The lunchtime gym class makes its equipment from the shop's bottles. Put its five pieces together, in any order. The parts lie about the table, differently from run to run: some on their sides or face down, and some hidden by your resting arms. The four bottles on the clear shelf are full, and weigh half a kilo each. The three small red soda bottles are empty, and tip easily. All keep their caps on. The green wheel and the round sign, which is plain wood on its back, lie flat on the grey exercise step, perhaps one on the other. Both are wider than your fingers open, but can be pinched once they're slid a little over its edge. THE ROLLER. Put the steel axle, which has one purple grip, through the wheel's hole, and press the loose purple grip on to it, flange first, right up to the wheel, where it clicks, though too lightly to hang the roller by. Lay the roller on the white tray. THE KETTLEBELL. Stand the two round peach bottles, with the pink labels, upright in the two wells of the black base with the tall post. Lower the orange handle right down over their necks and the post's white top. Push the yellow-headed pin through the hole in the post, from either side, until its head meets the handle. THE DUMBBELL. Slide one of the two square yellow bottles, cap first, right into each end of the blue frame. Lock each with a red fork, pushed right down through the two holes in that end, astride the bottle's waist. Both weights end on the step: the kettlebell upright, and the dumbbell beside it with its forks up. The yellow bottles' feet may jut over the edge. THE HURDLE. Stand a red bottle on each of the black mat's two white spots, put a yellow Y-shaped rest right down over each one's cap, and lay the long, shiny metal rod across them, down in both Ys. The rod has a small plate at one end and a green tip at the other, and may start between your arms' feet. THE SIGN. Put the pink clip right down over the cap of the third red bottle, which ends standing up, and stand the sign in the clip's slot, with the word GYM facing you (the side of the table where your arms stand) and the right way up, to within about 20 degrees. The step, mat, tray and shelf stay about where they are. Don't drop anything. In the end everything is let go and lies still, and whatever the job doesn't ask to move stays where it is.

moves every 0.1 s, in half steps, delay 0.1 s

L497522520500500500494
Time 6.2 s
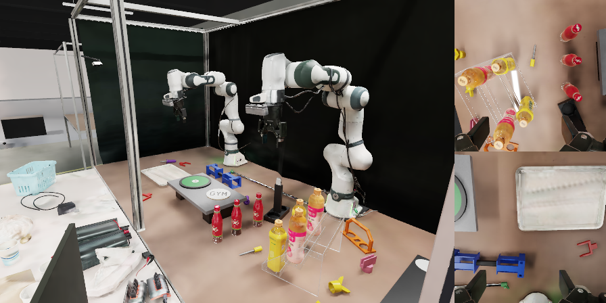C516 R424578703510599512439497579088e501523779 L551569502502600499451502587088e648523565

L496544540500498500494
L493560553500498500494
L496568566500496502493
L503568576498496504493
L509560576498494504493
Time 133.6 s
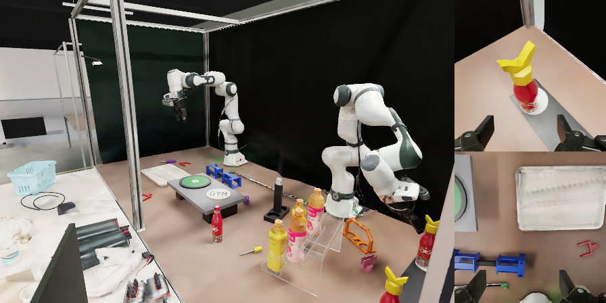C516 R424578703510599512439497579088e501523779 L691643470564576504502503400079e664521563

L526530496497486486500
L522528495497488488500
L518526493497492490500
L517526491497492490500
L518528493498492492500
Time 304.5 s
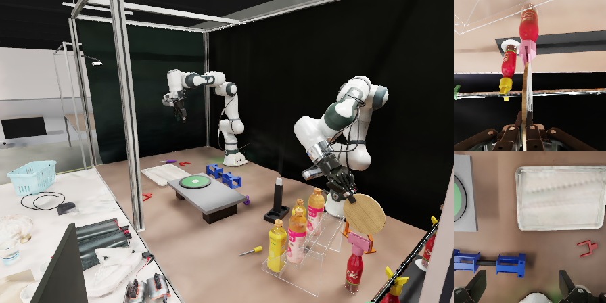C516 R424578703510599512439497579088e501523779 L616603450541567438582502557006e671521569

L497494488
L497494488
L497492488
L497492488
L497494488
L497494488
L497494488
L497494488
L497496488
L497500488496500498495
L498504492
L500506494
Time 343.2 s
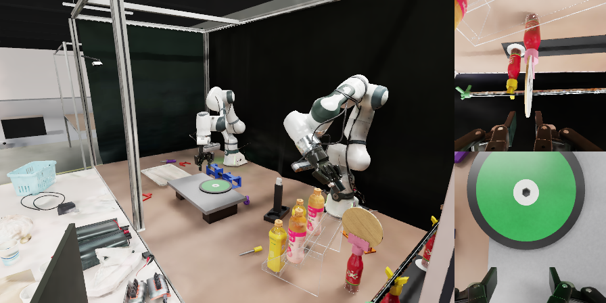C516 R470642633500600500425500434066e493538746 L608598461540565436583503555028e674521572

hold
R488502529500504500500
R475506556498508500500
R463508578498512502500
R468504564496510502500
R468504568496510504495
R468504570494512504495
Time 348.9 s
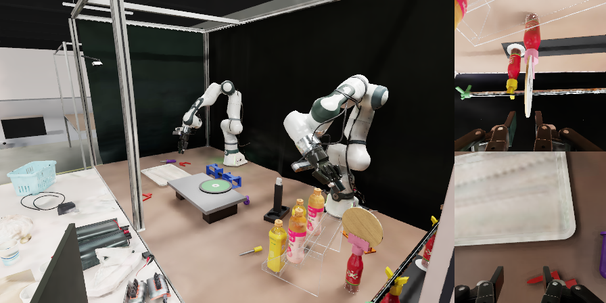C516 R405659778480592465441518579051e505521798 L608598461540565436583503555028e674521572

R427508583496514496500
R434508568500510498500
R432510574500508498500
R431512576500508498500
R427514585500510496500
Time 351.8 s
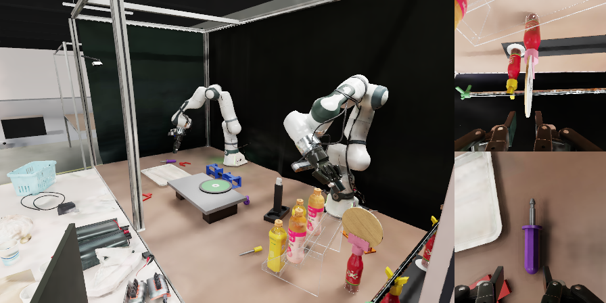C516 R385667808478590462457526586051e478529791 L608598461540565436583503555028e674521572

R492506506
R498502502
hold
hold
hold
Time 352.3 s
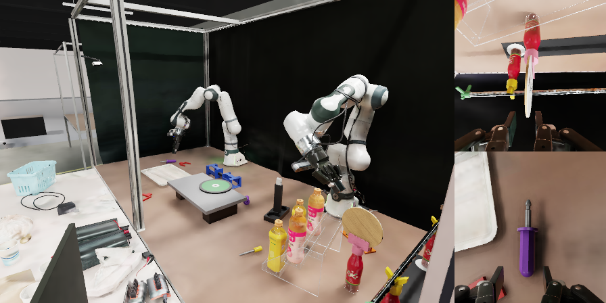C516 R383668809479590463456526586051e475530790 L608598461540565436583503555028e674521572

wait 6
R496516492
R491536485500502502500
R487556479
R487570481
R490564493506502496500
R486560499506502496500
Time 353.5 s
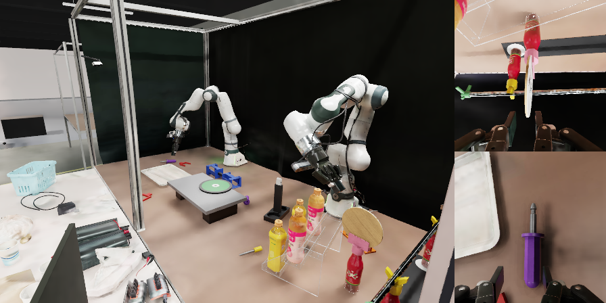C516 R382673805477589460456527586051e472532789 L608598461540565436583503555028e674521572

R486550501506502498500
R486542501
R488538503
R490534503
R490532503
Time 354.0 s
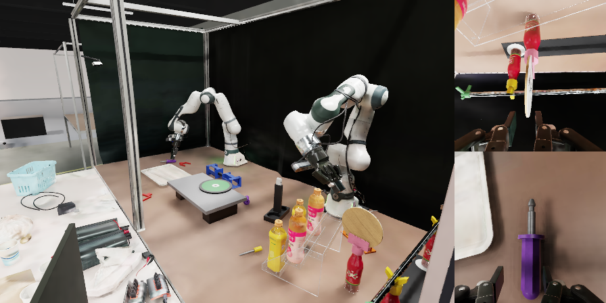C516 R381680803478589461457527586051e466536786 L608598461540565436583503555028e674521572

R492528504
R492528504
R492530504
R494526504
R496522506
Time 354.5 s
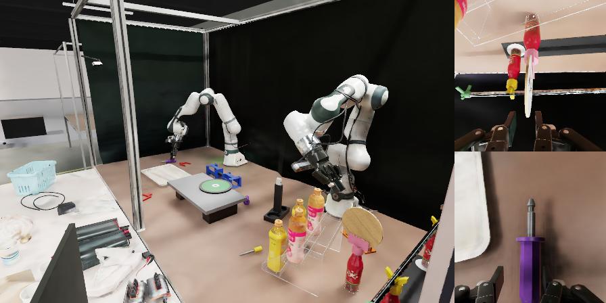C516 R380682802478589461457527586051e464538786 L608598461540565436583503555028e674521572

R496518508
R496514508
R497514510
R498514508
R498514508
R498514508
R498514508
R498514508
R498512506
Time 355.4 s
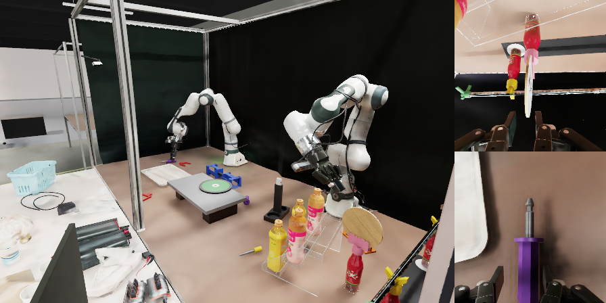C516 R379683802478590462457526586051e463539785 L608598461540565436583503555028e674521572

R498510504
R498506502
hold
hold
hold
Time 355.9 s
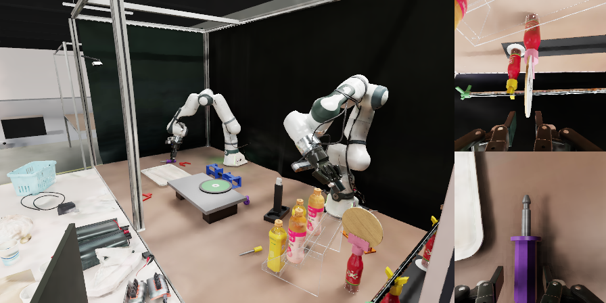C516 R379685802478590463457525587051e462539785 L608598461540565436583503555028e674521572

R500498502500502500460
R500498500500500500460
R500492500500500500460
R502486500500500500468
R502472500500500500472
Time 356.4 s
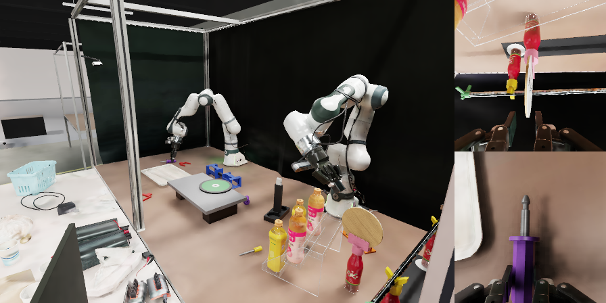C516 R379685803478590463457525587028e462539785 L608598461540565436583503555028e674521572

R502460498500500500472
R502436498498500500472
R506414498
R510396495
R513386491
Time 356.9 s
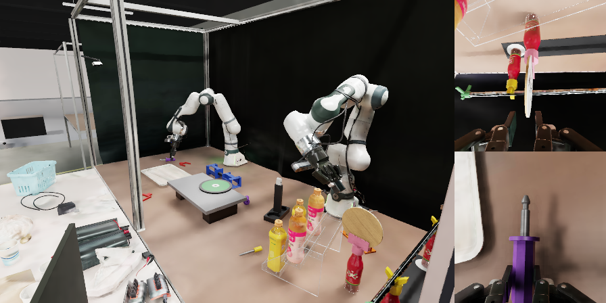C516 R377680804477591464457524587028e465538786 L608598461540565436583503555028e674521572

R523412485
R531442480496502496490
R537470482496500494490
R537486484498500492490
R531492488498500492490
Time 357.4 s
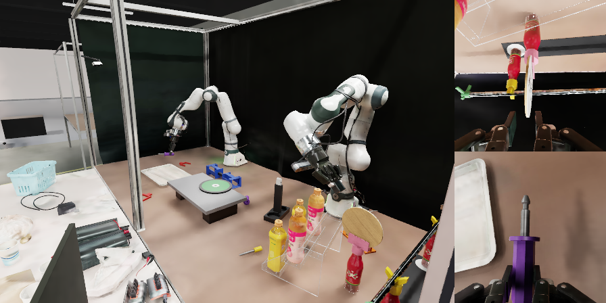C516 R375668804475590463457523587028e472532788 L608598461540565436583503555028e674521572

R527490488498500492490
R525488488498502494490
R525488488498502494490
R525488488498502494490
R525486488498502494490
R523486489498502494490
R521486489
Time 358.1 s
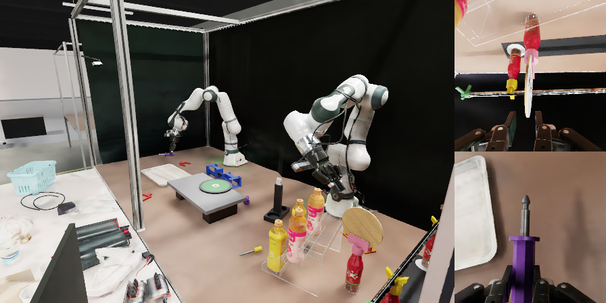C516 R376669804476590463457524587028e472532788 L608598461540565436583503555028e674521572

R519484491
R520484493
R520484493
R520484493
R519484491
R515486491
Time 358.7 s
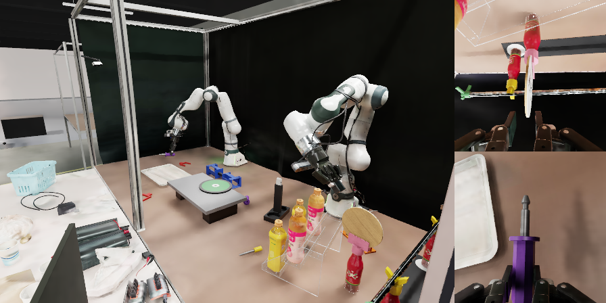C516 R377669804477590464458524587028e473532788 L608598461540565436583503555028e674521572

R511488491
R506494496
hold
hold
hold
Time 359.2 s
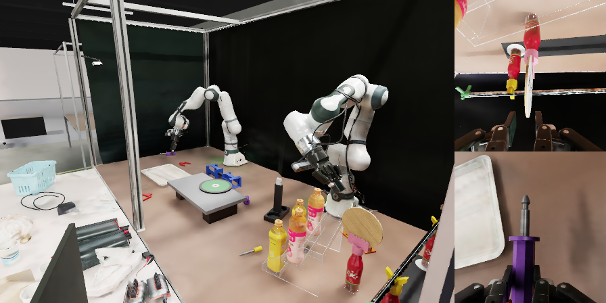C516 R379667802477590462458526587028e475530789 L608598461540565436583503555028e674521572

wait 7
L486500527500502502500
L473500554498504506500
L461498579496506508500
L472496570494504506500
L477492578493502510500
L479492583493500512500
